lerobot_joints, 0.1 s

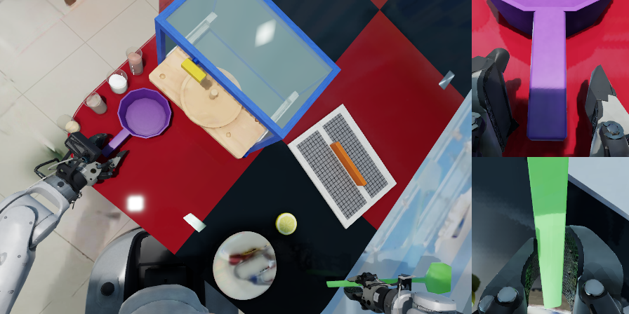R joints -80 33 2 -116 97 2 12, 16 -511 60, 3 12 -99, -100 9 -1, 16. L joints 95 -67 -75 -96 78 -25 -9, 408 138 40, 69 -59 -42, -65 -76 0, 48. Camera 297 3 846, 10 -22 -97, -2 -97 22
{"right_j1.pos": -80.1, "right_j2.pos": 33.1, "right_j3.pos": 1.8, "right_j4.pos": -116.2, "right_j5.pos": 97.4, "right_j6.pos": 1.7, "right_j7.pos": 11.7, "right_grip.pos": 13, "left_j1.pos": 94.9, "left_j2.pos": -67.0, "left_j3.pos": -75.3, "left_j4.pos": -95.9, "left_j5.pos": 77.6, "left_j6.pos": -24.7, "left_j7.pos": -8.9, "left_grip.pos": 40}

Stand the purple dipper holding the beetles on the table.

{"right_j1.pos": -82.8, "right_j2.pos": 37.6, "right_j3.pos": 4.9, "right_j4.pos": -122.6, "right_j5.pos": 84.1, "right_j6.pos": 0.8, "right_j7.pos": 5.4, "right_grip.pos": 0, "left_j1.pos": 94.2, "left_j2.pos": -67.5, "left_j3.pos": -74.9, "left_j4.pos": -95.3, "left_j5.pos": 77.8, "left_j6.pos": -24.6, "left_j7.pos": -9.1, "left_grip.pos": 3}
